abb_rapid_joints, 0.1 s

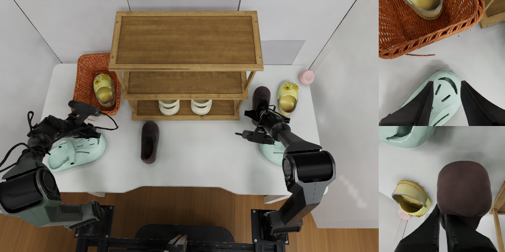R joints 6 106 -52 -59 20 -108, 408 -315 84, 53 -26 -81, 24 96 -14, 4. L joints 20 88 -44 -26 35 59, 308 368 125, 33 -10 -94, -29 -96 0, 36. Camera -25 -31 1021, 37 2 -93, 4 -100 -1
T_ROB_R: MoveAbsJ [6.4,106.3,-51.6,-59.2,19.7,-108.1], vmax, fine, tool0;
T_ROB_R: g_MoveTo 3.7;
T_ROB_L: MoveAbsJ [20.2,88.5,-44.5,-25.6,34.6,58.6], vmax, fine, tool0;
T_ROB_L: g_MoveTo 36.2;

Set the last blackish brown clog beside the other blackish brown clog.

T_ROB_R: MoveAbsJ [6.8,105.9,-51.5,-58.6,20.5,-108.7], vmax, fine, tool0;
T_ROB_R: g_MoveTo 0.0;
T_ROB_L: g_MoveTo 35.5;
